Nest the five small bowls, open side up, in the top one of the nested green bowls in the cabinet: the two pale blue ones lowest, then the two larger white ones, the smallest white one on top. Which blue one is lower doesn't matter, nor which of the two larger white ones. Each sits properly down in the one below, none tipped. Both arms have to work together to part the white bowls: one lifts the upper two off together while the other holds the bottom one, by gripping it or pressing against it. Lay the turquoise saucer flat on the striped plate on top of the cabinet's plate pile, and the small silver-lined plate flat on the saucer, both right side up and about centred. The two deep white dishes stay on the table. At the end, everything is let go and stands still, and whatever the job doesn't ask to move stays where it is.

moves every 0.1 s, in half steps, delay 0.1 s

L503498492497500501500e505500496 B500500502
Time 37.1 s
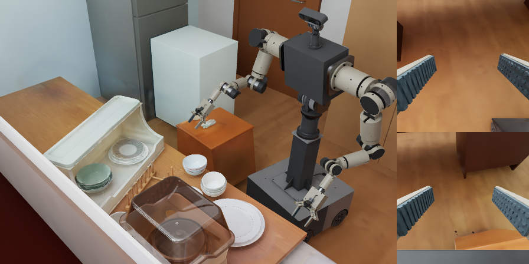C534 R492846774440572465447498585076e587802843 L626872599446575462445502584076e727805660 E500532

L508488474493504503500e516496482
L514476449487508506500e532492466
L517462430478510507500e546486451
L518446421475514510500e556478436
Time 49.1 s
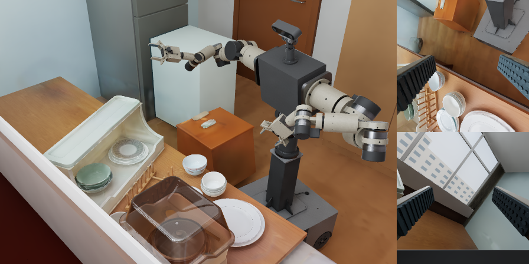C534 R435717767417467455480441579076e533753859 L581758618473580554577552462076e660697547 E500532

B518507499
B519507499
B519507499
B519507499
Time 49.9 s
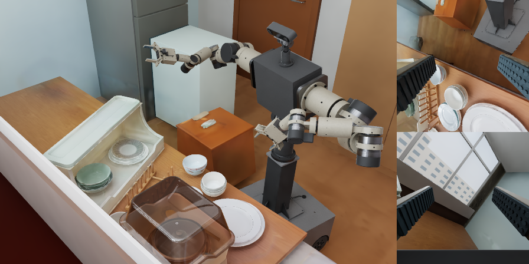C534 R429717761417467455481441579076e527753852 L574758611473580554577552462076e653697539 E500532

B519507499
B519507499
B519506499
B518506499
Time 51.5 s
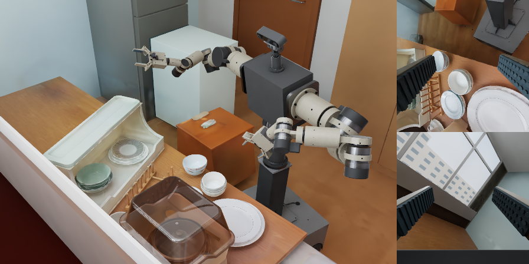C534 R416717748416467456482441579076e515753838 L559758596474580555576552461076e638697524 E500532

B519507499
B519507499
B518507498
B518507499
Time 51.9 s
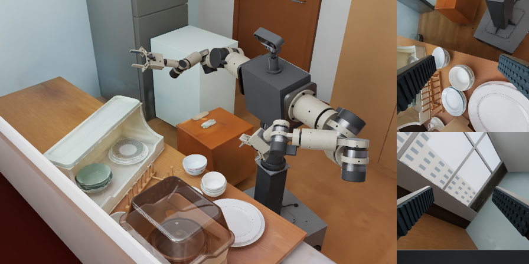C534 R412717744416467456482441579076e512753834 L556758593474580555576552461076e634697520 E500532

B518507499
B519507498
B519506498
B519506499
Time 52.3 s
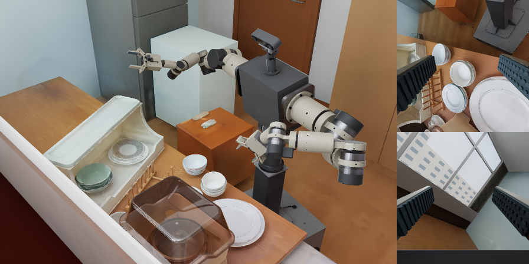C534 R409717741416467457482441579076e509753831 L552758589474580555576552461076e630697516 E500532

B519507499
B519507499
B519507499
B519507499
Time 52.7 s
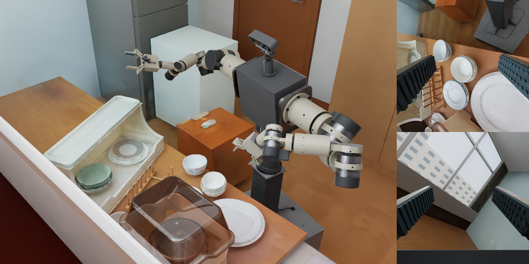C534 R406717738416467457482441579076e506753827 L549758586474580555576552461076e627697513 E500532

B519507499
B519507498
B519507498
B519507498
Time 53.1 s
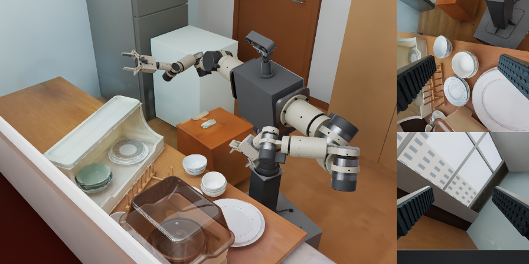C534 R403717735416467457482441579076e503753824 L545758582474580555576552461076e623697509 E500532

B518507499
B518507499
B518507499
B519507499
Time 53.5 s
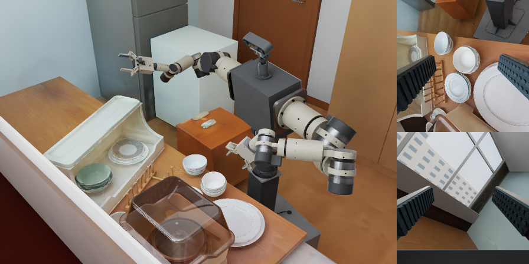C534 R400717732416467457483441579076e500753820 L541758579474580555576552460076e619697505 E500532

B519507499
B519507498
B519507498
B519506499
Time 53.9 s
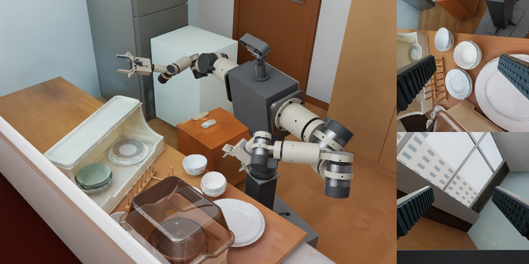C534 R396717728416467457483441579076e497753817 L538758575475580555576552460076e615697501 E500532

B519506499
B519506499
B519507499
B519507498
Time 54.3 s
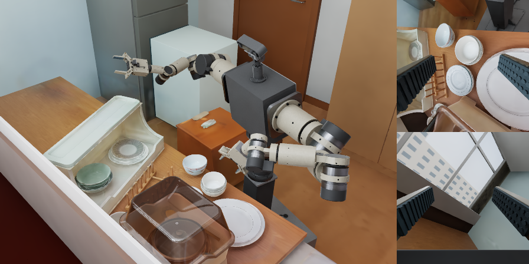C534 R393717725416467457483441579076e494753813 L534758572475580555576552460076e611697498 E500532

B519507498
B518507499
B518507499
B518507498
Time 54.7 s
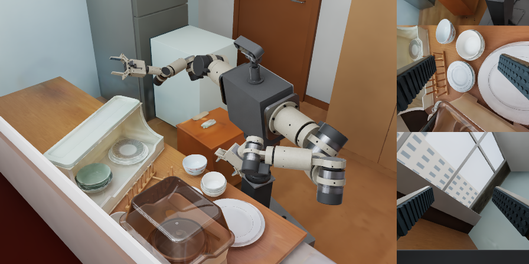C534 R390717722415467458483441579076e491753810 L531758568475580555576552460076e607697494 E500532

B519507499
B519507499
B519507499
B519507499
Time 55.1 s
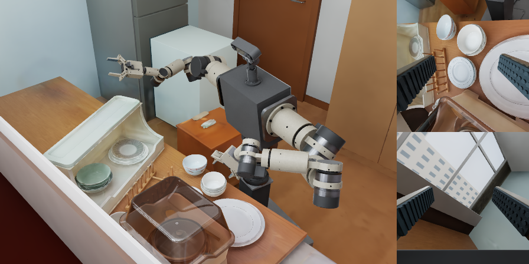C534 R386717719415467458483441579076e488753806 L527758565475580555576552460076e604697490 E500532

B519507498
B519507498
B519507498
B519507499
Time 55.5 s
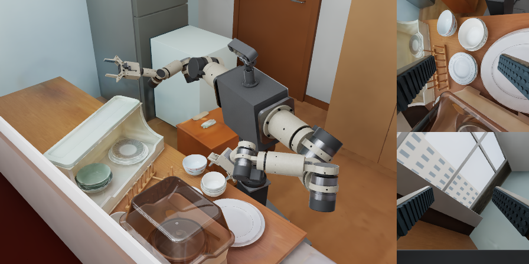C534 R383717716415467458483441579076e485753803 L523758561475580555575552460076e600697487 E500532

B519507499
B518507499
B518507499
B518507498
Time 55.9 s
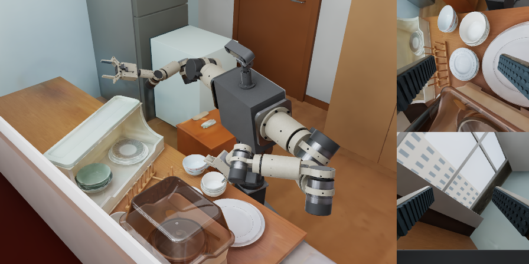C534 R380717712415467458484441579076e481753799 L520758557475580555575552459076e596697483 E500532

B519506498
B514505499
B510504499
B505503500
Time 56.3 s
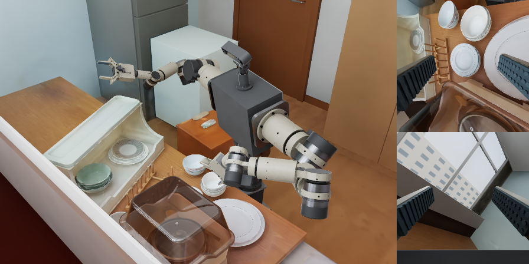C534 R377717710415467458484441579076e479753797 L516758554475580555575552459076e593697480 E500532

hold
hold
hold
E461618
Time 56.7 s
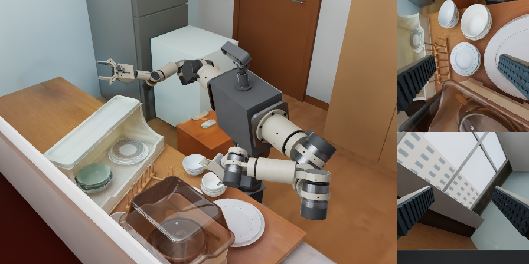C534 R376717709415467458484441579076e478753796 L516758554475580555575552459076e592697479 E499535

E461618
E485573
E498519
hold
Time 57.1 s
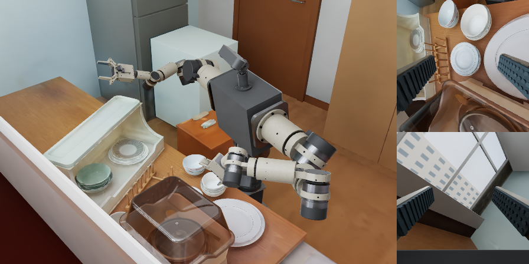C534 R376717709415467458484441579076e478753796 L516758554475580555575552459076e592697479 E492556

hold
R500500500e500498500
R503494503504500501500e503486508
R508488507507500505500e509466516
R512482507510498506500e511448522
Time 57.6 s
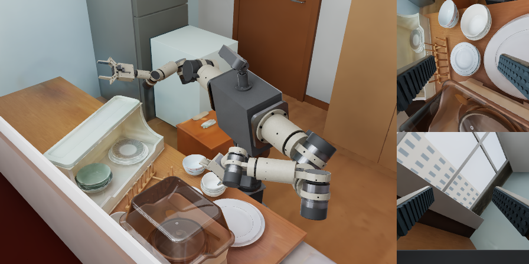C534 R377716709415467458484440578076e479750797 L516758554475580555575552459076e592697479 E492556

R516478502517496507500e514430523
R520474493519494507500e513414522
R527474476523490507500e509398516
R532478457527486507500e506384507
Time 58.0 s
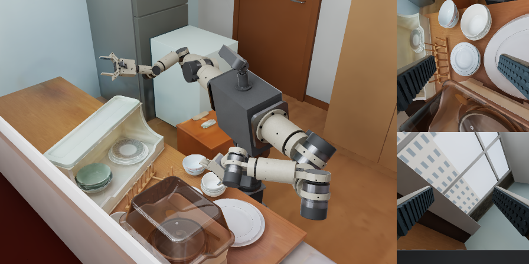C534 R381710708419468450485430569076e481733801 L516758554475580555575552459076e592697479 E492556

R539484436530480506500e499374493
R548496414533474503500e490364477
R558514392535468499500e480366458
R570538373538464496500e469368438
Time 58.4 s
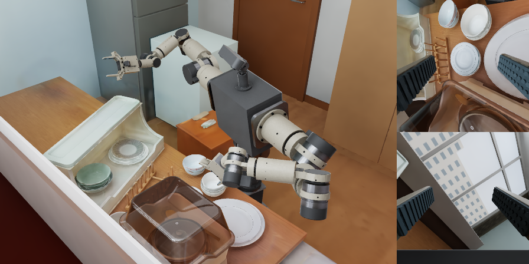C534 R391708692431480431477415547076e480706798 L516758554475580555575552459076e592697479 E492556

R582560365540460492500e460374417
R598586362540456486500e454386400
R614608365544452481500e448400382
R631626376544450476500e447420369
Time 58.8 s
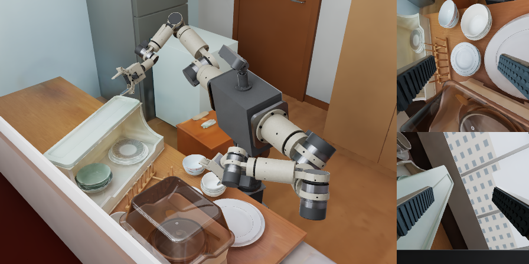C534 R412724663457510410460409509076e472680779 L515758554476580555575552459076e591697479 E492556

R645634394543452474500e444440359
R659642415543454472500e448460355
R670638436542454471500e452478354
R674632464540454471500e459496359
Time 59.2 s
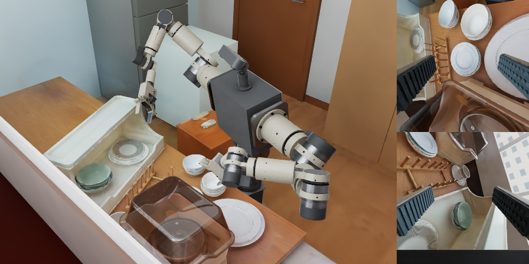C534 R445753641497545411447424463076e461667749 L515758554475580555575552459076e592697479 E492556

R672618484537458472500e468508365
R665604501537462472500e477518375
R655586516532464474500e483526390
R637568524526468478500e490528406
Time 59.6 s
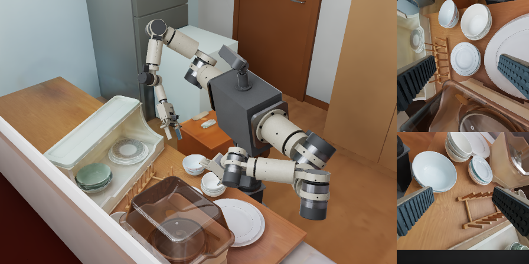C534 R482778639535564432450451428076e454669720 L516758554475580555575552459076e592697479 E492556

R616552529524474482500e495528421
R593536526519480486500e500524440
R567524520513486490500e501518455
R538514513507492494500e501512475
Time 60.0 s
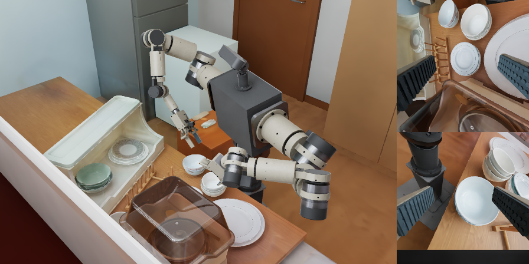C534 R505788644554568451460470414076e453674704 L516758554475580555575552459076e592697479 E492556

R513504505e499504491
hold
hold
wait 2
R500504500500500500461
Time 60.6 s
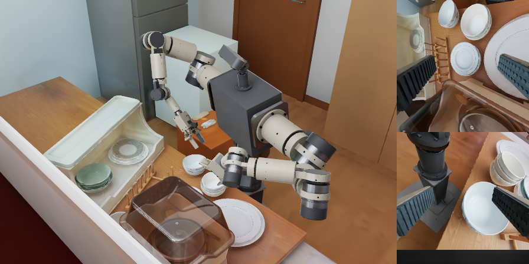C534 R508790645557568453461472412076e453676702 L516758554475580555575552459076e592697479 E492556

R498506499500500500461
R499510497500500500471
R500514496500500500489
R500518496
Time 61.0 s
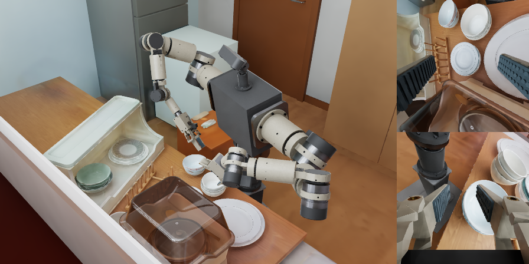C534 R508791645557568453461472412038e452678701 L516758554475580555575552459076e592697479 E492556

R498522495
R499524493e492522482
R499524493e495522481
R498524495
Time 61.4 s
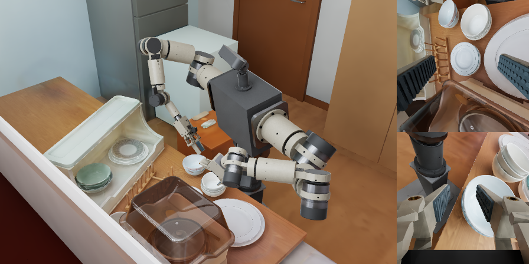C534 R508796643557568453461472412038e449682698 L516758554475580555575552459076e592697479 E492556

R498522495
R500520496503498499500
R500520496
R500516496500500500462e487520499
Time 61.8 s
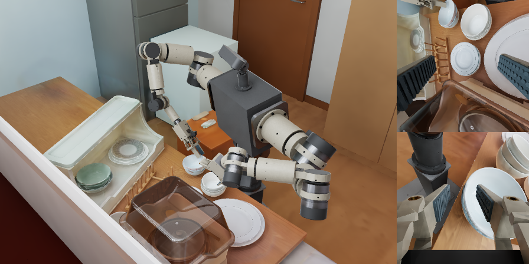C534 R507801642557568454462473412038e448686695 L516758554475580555575552459076e592697479 E492556

R499510497500500500462e488516504
R501504498500500500475
R501502498500500500494
R500498500500500500494
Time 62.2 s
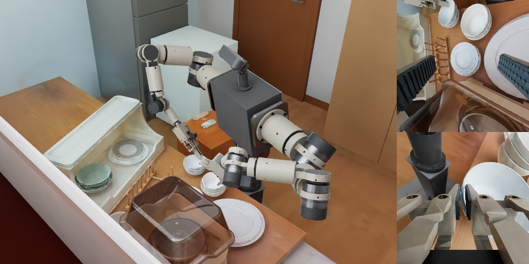C534 R507803641557568455462473412006e446689695 L516758554475580555575552459076e592697479 E492556

R500492500500500500494
R497478497500502500494
R494468493500504500494
R487456480499510502494
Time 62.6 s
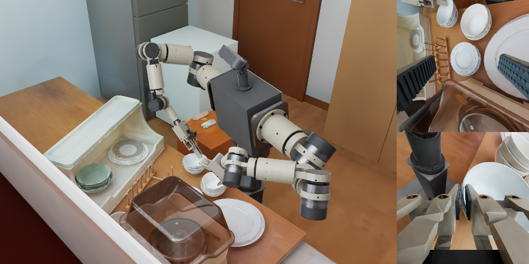C534 R507799641557568454460474412006e448685696 L516758554475580555575552459076e592697479 E492556

R480446468499518502494
R473442455498526499494
R465442443498530499494
R462442439499532502494
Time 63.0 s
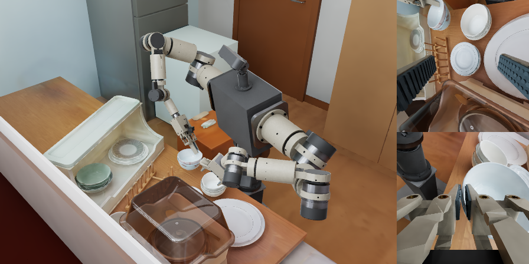C534 R502788633548568445446473420006e455675700 L516758554475580555575552459076e592697479 E492556

R460442439499534502494
R468450446500528500494
R473458455500524500494
R480470468499516502494
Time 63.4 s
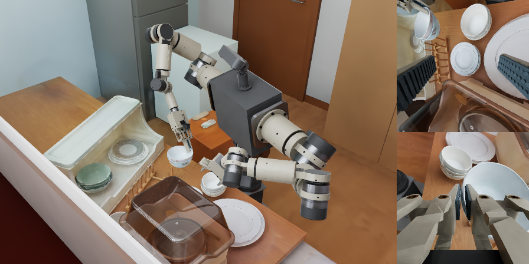C534 R494776620534568435429474435006e464666702 L516758554475580555575552459076e592697479 E492556

R488482480499510502494
R493492491
hold
hold
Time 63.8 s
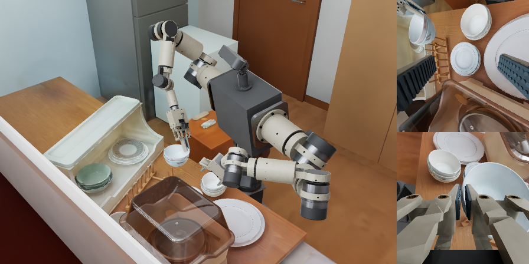C534 R491773616529568433424473440006e468663702 L516758554475580555575552459076e592697479 E492556

hold
R488500491499504502494e499502497
R450506469500516504494e496508490
R405512442499530508494e492516477
R368512426498542510494e490522466
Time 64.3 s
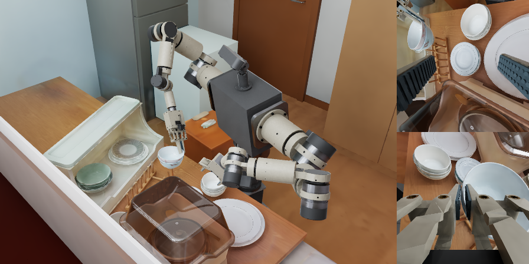C534 R483774611520569430420471448006e467665700 L516758554475580555575552459076e592697479 E492556

R340510421500552511494e488528461
R322506423498562510494e487534456
R319502434496566509494e489540452
R330500452496566505495e491542451
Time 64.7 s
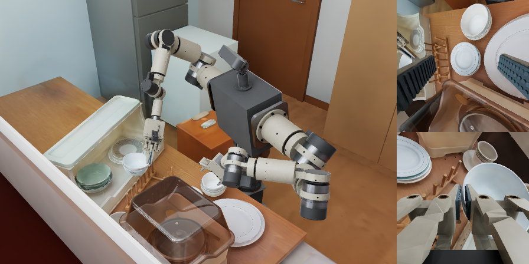C534 R445775594482568429408463488006e465671691 L516758554475580555575552459076e592697479 E492556

R347496467494568500495e491544453
R371498483491566494495e494544455
R397502493492558493495e497542460
R423504504492552493495e499538465
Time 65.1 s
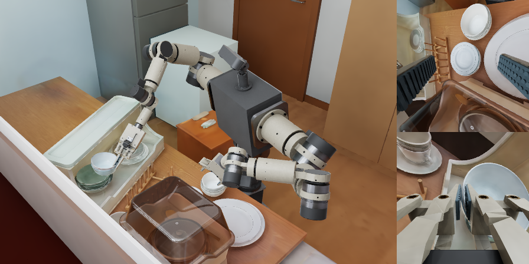C534 R412774589449566445414465538006e463681681 L516758554475580555575552459076e592697479 E492556

R450506506493542491495e500532472
R470508505495530491495e502524479
R483504504497516497495e503514488
R496502500e500504496
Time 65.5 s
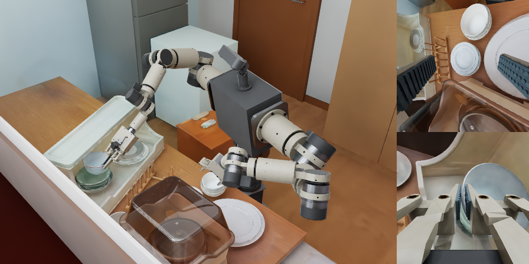C534 R401776590438567458427472563006e463687676 L516758554475580555575552459076e592697479 E492556

hold
hold
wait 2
R502498501
R504496501
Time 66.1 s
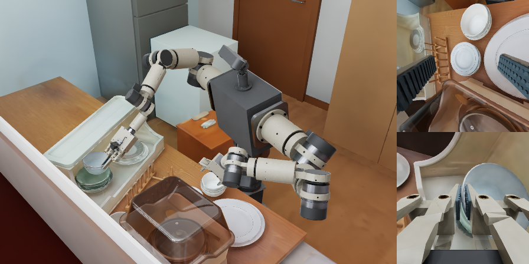C534 R401776590438567459428472564006e464687675 L516758554475580555575552459076e592697479 E492556

R501498503
R499500504
R491504505
R488508508
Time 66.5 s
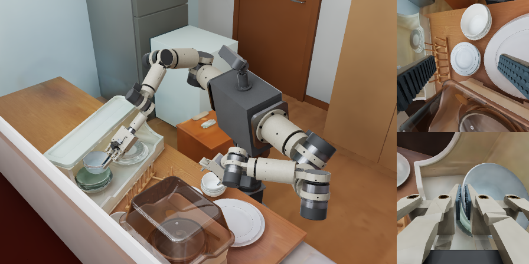C534 R401776591438567459428472564006e463687676 L516758554475580555575552459076e592697479 E492556

R486512509
R482514508
R484516507
R486518507
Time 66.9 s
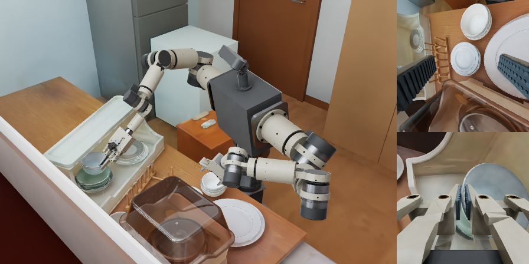C534 R398778592438567459428472564006e461689676 L516758554475580555575552459076e592697479 E492556

R489518506
R492518503
R497520503
R499522502
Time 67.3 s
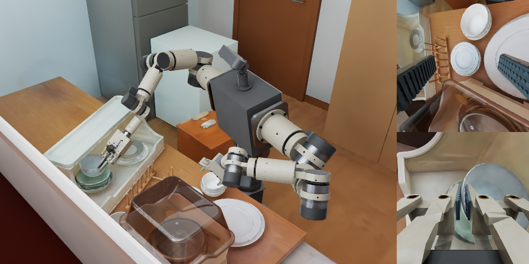C534 R395783593438567459428472564006e460691676 L516758554475580555575552459076e592697479 E492556

R500522500
R500520500
R500520500
R502522501
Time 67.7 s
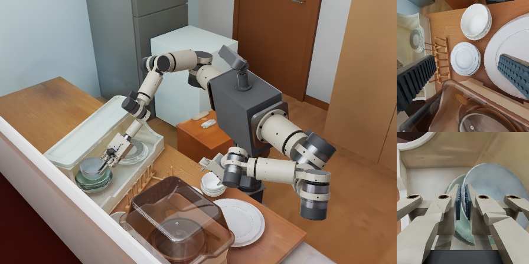C534 R395787593438567459428472564006e460694674 L516758554475580555575552459076e592697479 E492556

R502518501
R500512500
R500508500500502500514
R500506500500502500514
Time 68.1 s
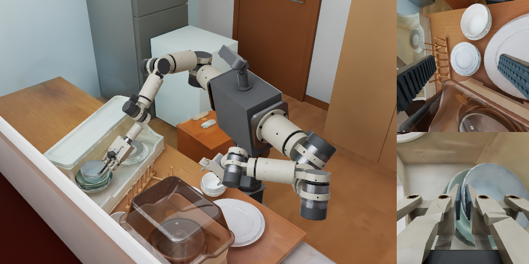C534 R395791593438567459428472564006e460696673 L516758554475580555575552459076e592697479 E492556

R503498499501500498510e491500505
R503490499e493496508
R503480497
R506472496
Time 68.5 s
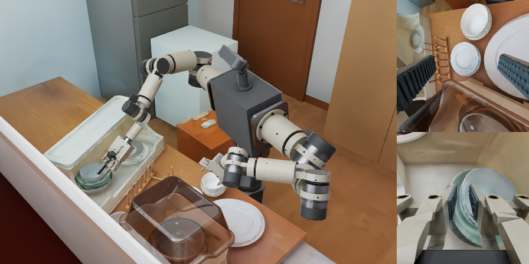C534 R396790593438567459428473564017e460696673 L516758554475580555575552459076e592697479 E492556

R512462492
R518456488
R522460487499500502532
R524464488499500502532
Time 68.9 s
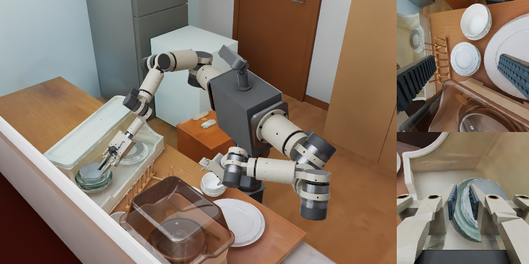C534 R398782591438567459428472564023e461691674 L516758554475580555575552459076e592697479 E492556

R522474489498500499521
R518484492
R510492497
hold
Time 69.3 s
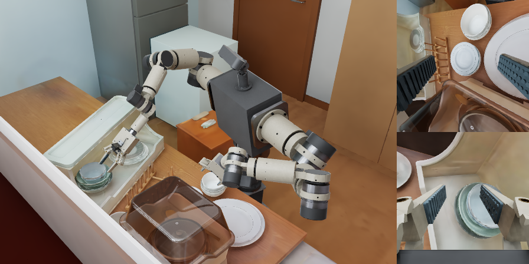C534 R402777589438567459428473564049e464688674 L516758554475580555575552459076e592697479 E492556

hold
hold
L489518500494496500500e486494507
L459562501479490498500e450482523
L433602506468488500500e411472546
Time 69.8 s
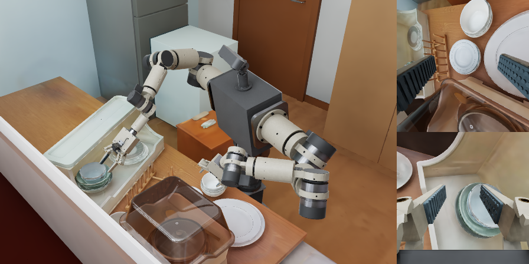C534 R403777589438567459428473564049e464688674 L513762553474582551577550459076e588696481 E492556

L423618519463492507500e392474564
L432612535467498513500e390482575
L451590547478506513500e410492569
L477554536489506506500e445498547
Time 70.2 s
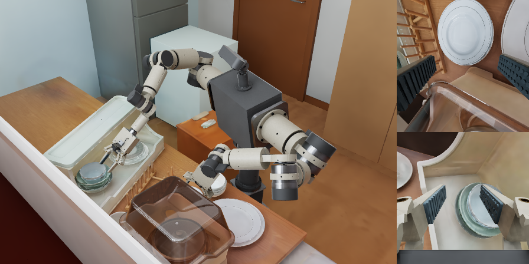C534 R403777589438567459428473564049e464688674 L497786558465590528575544451076e569691493 E492556

L494520515e480500518
hold
hold
hold
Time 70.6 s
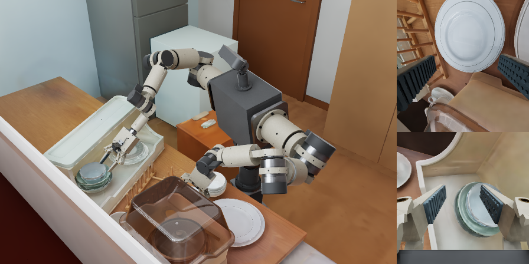C534 R403777590438567459428473564049e464688675 L495790562464590526573544448076e562691498 E492556

hold
R505502498503496499500e497500501
R524510492507486498500e496498505
R548520487511474500500e493496508
R572524481512464498500e489494511
R591522478512456496500e488492515
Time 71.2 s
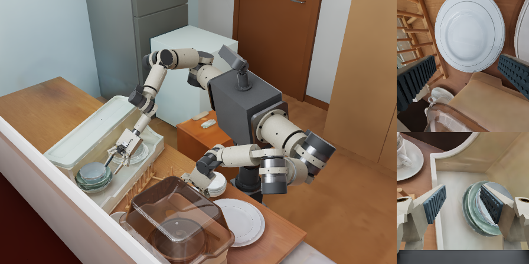C534 R411780587445570454419470551049e463687676 L495790562464590526573544448076e562691498 E492556

R604516477513450499500e487490516
R613508476510446502500e486490518
R617500477506444502500e486490520
R615492481500446504500e486490518
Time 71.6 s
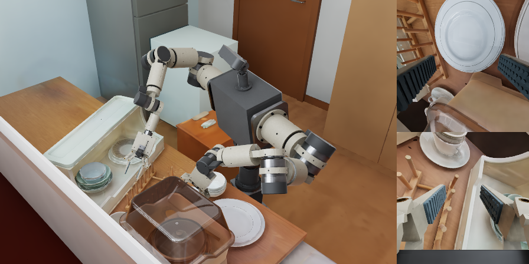C534 R435783582466574442406467512049e460685680 L495790562464590526573544448076e562691498 E492556

R605484486498452506500e489492517
R590482490499460504500e490494515
R569484493497470503500e494496510
R538490496497484503500e498496506
